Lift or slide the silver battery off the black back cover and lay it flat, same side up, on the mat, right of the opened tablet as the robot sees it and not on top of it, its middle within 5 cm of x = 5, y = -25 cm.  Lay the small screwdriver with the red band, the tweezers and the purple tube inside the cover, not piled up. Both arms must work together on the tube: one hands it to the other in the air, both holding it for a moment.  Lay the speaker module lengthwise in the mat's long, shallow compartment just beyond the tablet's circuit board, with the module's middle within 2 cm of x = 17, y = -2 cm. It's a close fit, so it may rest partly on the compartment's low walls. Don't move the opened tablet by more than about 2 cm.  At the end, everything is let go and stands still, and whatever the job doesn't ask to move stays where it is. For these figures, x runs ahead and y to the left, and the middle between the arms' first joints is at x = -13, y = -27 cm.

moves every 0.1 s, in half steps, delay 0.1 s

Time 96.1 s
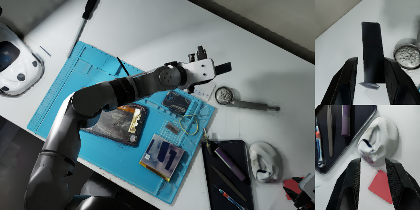C579 R576692237460580544575501566027e558639196 L532698313580554526514526404028e460652278

L367508537520542528490e432474513
L353512524515542535490e430474509
L344518511509540541490e433474503
L341522497505538545490e437474498
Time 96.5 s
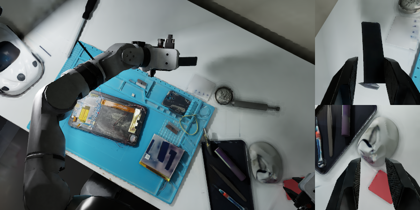C579 R576692237460580544575501566027e558639196 L508699318573567512485534407028e448648280

L335526486498534547490e443476495
L333522483495530549490e447476491
L341518476491526546490e453478489
L358512475490520540490e460482490
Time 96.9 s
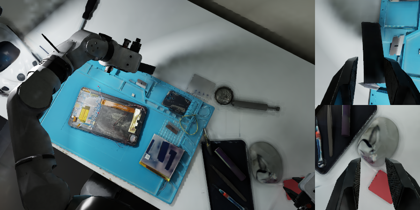C579 R576692237460580544575501566027e558639196 L480703315554584496458523412028e439644279

L376508477490514535490e466484489
L404504482492508527490e475488491
L432502489495504519490e483492494
L460502497497500511490e491496496
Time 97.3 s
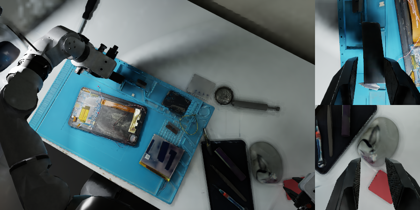C579 R576692237460580544575501566027e558639196 L464703311539591488448511415028e434641277

L480502502
L483502507502494504490
L488500507502494504490
L488500507
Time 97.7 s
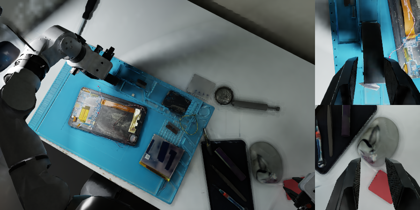C579 R576692237460580544575501566027e558639196 L463703311537592488447510416028e433641277

L488502502
L491502500
L493502499
L496502500
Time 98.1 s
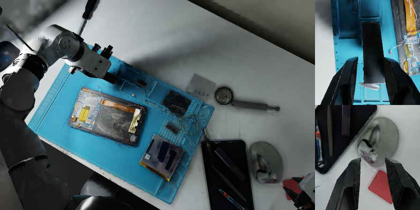C579 R576692237460580544575501566027e558639196 L461703311536592488449510415028e433641277

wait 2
L499510498
L501520497
L503528496
L503526501
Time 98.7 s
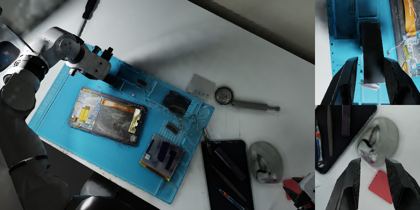C579 R576692237460580544575501566027e558639196 L462707310536592487448508415028e434643277

L497524506
L495522507
L496522509
L497518511
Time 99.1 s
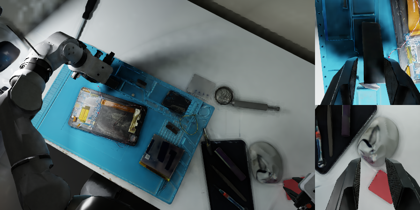C579 R576692237460580544575501566027e558639196 L461710310536592487447509415028e435646277

L496520509
L491522505
L492512502
L492510502
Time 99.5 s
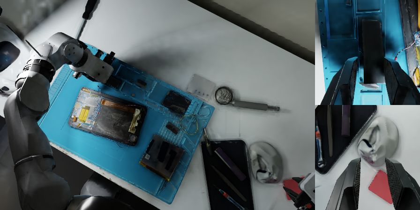C579 R576692237460580544575501566027e558639196 L462713311538592488448511415028e437649277

L493508499499498503514
L493506499499498503509
L493506499499498503507
L496502500
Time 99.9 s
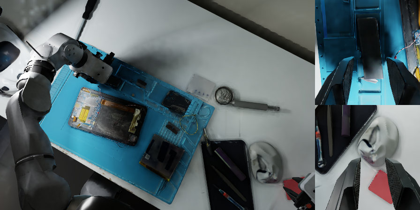C579 R576692237460580544575501566027e558639196 L461714311537592488448509415037e438650277

L496502502
hold
L498490501
L498478501
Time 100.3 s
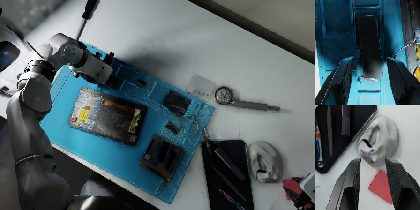C579 R576692237460580544575501566027e558639196 L460714311536593489449510415037e437649277

L500468496
L506468490
L504468486
L507476487
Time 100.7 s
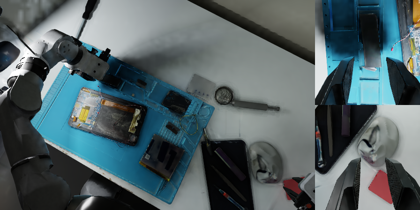C579 R576692237460580544575501566027e558639196 L459708311536593490450510414037e434644277

L504476486
L503474485
L502470483
L506480485
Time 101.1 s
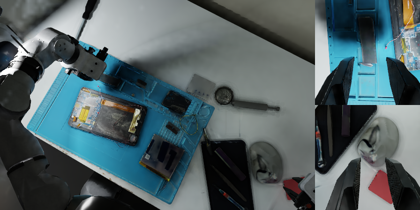C579 R576692237460580544575501566027e558639196 L458703310536593490450510414037e431640276

L506484485
L507484487
L504486491
L510494492
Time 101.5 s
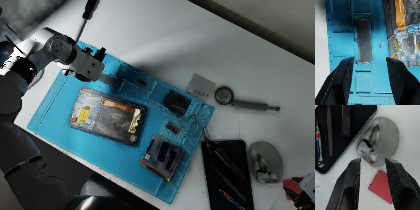C579 R576692237460580544575501566027e558639196 L458700309536593490450510414037e429637275

L509496495
L507496496
L510496497
L508496498
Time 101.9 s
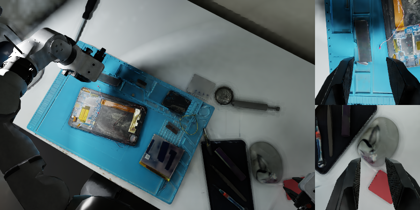C579 R576692237460580544575501566027e558639196 L458700308536593489450509414037e429637275

L506496499
L506498499
L506498499
hold
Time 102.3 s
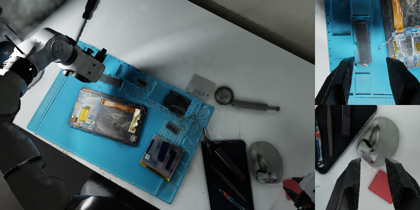C579 R576692237460580544575501566027e558639196 L458700308536593489449509415037e429637275

hold
hold
hold
hold
